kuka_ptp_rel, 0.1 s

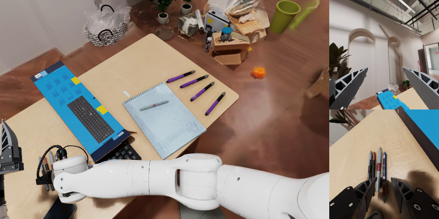R joints -49 -98 33 -57 93 12 -55, 530 157 23, 54 24 -80, -20 -89 -40, 38. L joints 86 -74 -94 -109 -23 4 -23, 545 174 367, 85 -41 32, -42 -90 -4, 83. Camera 155 2 763, 40 -34 -85, -64 -77 0

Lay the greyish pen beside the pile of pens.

R: PTP_REL {A1 -0.44, A2 3.01, A3 0.21, A4 -6.11, A5 0.63, A6 1.79, A7 -2.94}
R: GRIP(39.5)
